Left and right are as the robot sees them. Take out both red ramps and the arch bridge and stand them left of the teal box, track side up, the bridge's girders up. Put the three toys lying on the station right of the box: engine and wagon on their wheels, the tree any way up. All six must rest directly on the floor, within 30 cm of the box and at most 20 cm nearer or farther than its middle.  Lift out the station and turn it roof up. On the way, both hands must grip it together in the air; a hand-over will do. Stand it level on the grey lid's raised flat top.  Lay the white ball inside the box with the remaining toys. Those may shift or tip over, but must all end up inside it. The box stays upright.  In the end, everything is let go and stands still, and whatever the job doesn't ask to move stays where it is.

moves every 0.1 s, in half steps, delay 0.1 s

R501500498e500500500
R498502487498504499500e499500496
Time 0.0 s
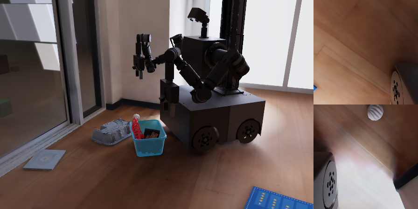C521 R464644785500600500465499594086e482616825 L514644590500600502467498594086e559616584

R496506482497510501500e500502494
R496510475499514502500e499502491
R494516468499518502500e500504489
R492518463497522503500e500506487
R491520461496526505500e501506485
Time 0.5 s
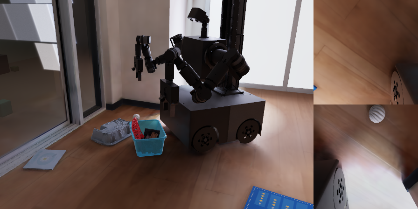C521 R462647780498600501478499598086e482617823 L514644590499600501467498594086e559616584

R489524454496530505500e502506484
R488528449496534505500e500506481
R487530447494536504500e500506481
R488532445494536506500e501506479
R486534442493538508500e502508477
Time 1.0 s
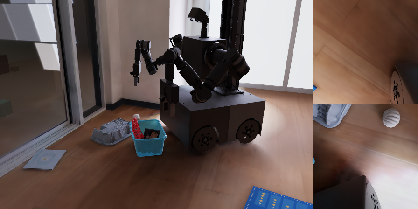C521 R459654769493600499511502599086e483618819 L514644590500600502467498594086e559616584

R486536438493540508500e502508475
R487538436491540507500e503508473
R487538434490538509500e505508474
R489538435488538511500e505508474
R490538433486538510500e507510475
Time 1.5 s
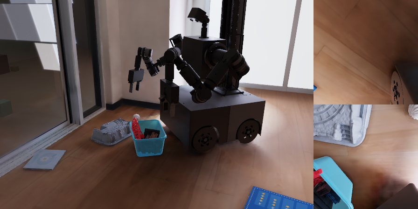C521 R454665754483598496549512586086e484621813 L514644590500600502467498594086e559616584

R490538431486538510500e506508472
R495538430484536509500e506508472
R497536431482534509500e507510473
R499534430480532508500e510510472
R504532429480530508500e509510474
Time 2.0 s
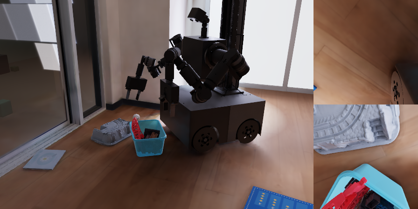C521 R452675737472595490575529560086e486623807 L514644590500600502467498594086e559616584

R508530431480528508500e509508474
R509528431478526507500e509508474
R513526433477522505500e511508476
R517524434478520503500e511508476
R520522437480518503500e511508476
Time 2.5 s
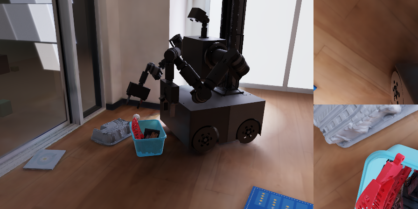C521 R453683720462590481585543531086e488626801 L514644590500600502467498594086e559616584

R521520440480514502500e510508478
R524518443478512501500e509506482
R525514447481510500500e508506484
R523512453484508498500e509504482
R524510457485508499500e508504484
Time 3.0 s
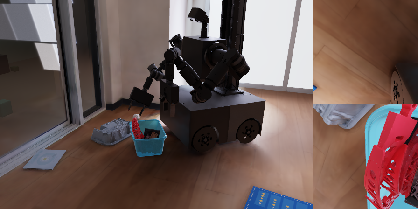C521 R459689705457585469588547509086e491628796 L514644590500600502467498594086e559616584

R521508465488506498500e507504487
R519506471490504499500e506502489
R514504477492502499500e503502492
R510502484e502500494
R505498491e501500496
